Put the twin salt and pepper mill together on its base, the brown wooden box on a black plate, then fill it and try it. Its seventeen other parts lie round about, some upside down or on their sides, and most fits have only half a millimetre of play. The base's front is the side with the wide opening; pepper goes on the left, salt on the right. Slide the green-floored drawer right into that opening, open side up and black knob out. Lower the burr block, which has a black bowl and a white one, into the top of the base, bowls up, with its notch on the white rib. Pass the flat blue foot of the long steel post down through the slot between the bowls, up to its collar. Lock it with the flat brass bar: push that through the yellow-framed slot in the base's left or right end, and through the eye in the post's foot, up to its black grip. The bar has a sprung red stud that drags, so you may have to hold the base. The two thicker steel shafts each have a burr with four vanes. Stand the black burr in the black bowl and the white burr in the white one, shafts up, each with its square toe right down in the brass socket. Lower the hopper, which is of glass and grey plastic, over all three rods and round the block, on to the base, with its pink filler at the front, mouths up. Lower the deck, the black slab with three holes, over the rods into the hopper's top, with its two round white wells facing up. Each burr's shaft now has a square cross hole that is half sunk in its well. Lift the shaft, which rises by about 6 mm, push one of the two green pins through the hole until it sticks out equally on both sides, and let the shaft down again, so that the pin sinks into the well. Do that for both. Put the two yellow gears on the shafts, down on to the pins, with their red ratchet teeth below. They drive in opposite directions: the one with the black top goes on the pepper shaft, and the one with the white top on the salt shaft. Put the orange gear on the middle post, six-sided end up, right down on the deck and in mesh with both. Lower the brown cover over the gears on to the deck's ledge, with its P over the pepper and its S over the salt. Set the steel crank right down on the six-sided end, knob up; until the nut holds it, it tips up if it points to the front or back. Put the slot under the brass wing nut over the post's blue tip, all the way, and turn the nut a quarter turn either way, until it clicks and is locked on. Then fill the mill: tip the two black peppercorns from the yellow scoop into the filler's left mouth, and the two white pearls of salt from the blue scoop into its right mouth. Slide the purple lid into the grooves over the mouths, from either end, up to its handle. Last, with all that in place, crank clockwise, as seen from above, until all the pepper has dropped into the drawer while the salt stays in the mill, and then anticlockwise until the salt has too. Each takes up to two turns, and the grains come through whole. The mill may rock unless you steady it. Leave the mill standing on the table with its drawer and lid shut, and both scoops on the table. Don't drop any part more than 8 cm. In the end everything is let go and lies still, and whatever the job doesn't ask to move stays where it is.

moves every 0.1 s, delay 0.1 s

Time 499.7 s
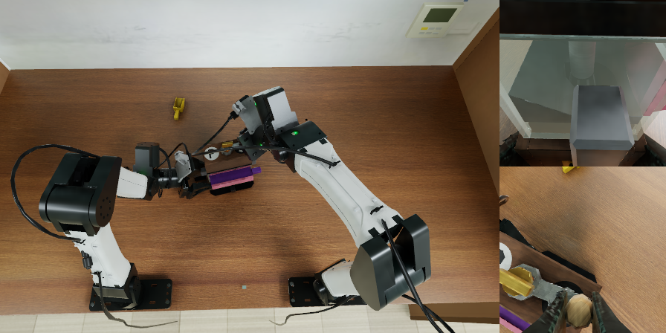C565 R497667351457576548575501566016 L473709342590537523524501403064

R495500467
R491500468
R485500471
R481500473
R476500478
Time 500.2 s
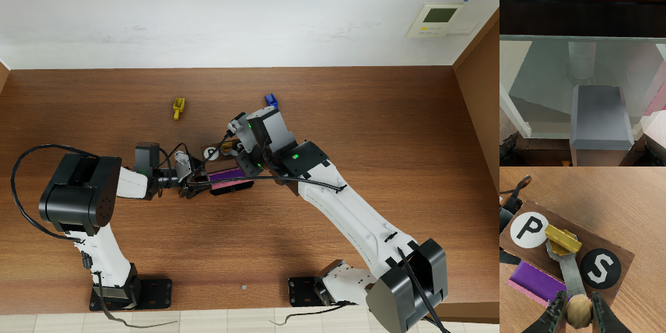C565 R495667340459577549575498566016 L473709342590537523524501403064

R470501478
R463501481498498503500
R463501489498498503500
R469499501
R470499506499503501500
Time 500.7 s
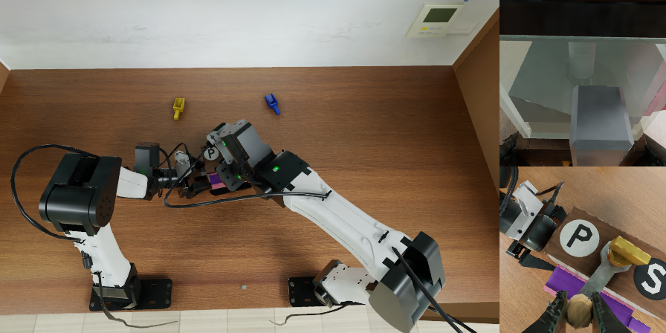C565 R484667334457577548573499568016 L473709342590537523525501403064

R472499512500503501500
R474499516500503501500
R479499521500503501500
R483499526500503501500
R488499529
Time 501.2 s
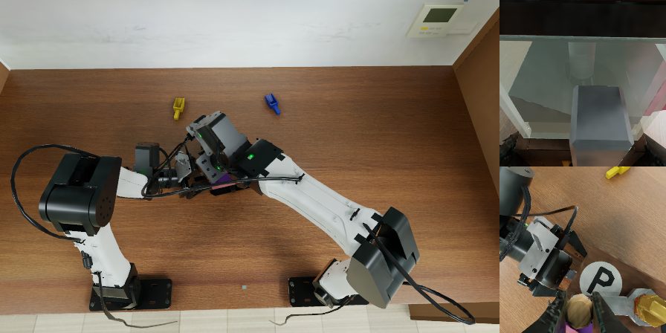C565 R474668339457577547573500568016 L473709342590537523525501403064

R491499530
R497499529
R501499526
R502499521
R501499514
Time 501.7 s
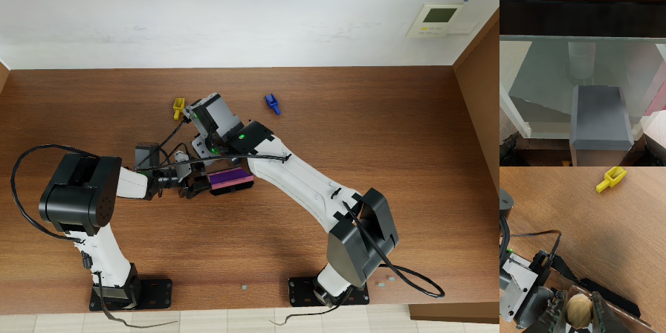C565 R472667350457577548575501566016 L473709342590537523525501403064

R502499512
R503500511
R504499511
R505499511
R505500511
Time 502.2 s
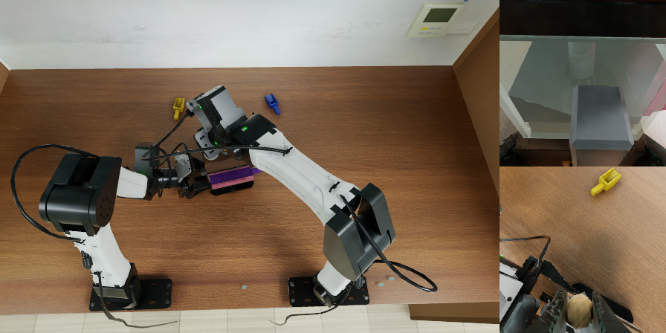C565 R473667353457576548575501567016 L473709342590537523525501403064

R505500511
R504499509
R503500507
R501500506
R501499505
